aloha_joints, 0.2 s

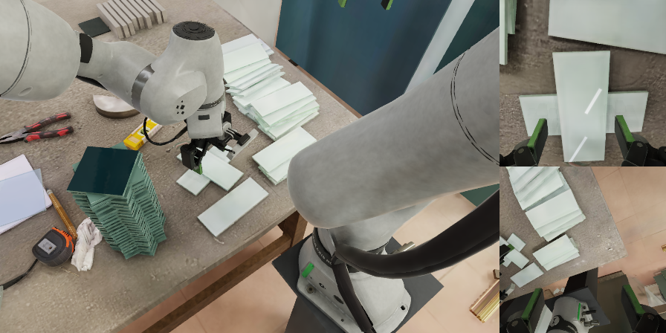R joints -13 -25 -30 -134 -5 107 -11, 299 -587 322, 2 15 -99, -44 -89 -15, 91. L joints -27 43 -32 -103 31 136 88, 357 -235 29, 0 1 -100, -31 95 1, 81. Camera -122 -1 710, 48 -35 -80, -59 -81 1
[-0.478, 0.743, -0.555, -1.796, 0.546, 2.377, 1.537, 0.89, -0.234, -0.432, -0.527, -2.338, -0.081, 1.874, -0.196, 1.00]

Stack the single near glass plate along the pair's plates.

[-0.481, 0.659, -0.561, -1.866, 0.509, 2.381, 1.378, 0.89, -0.234, -0.432, -0.527, -2.338, -0.081, 1.874, -0.196, 1.00]
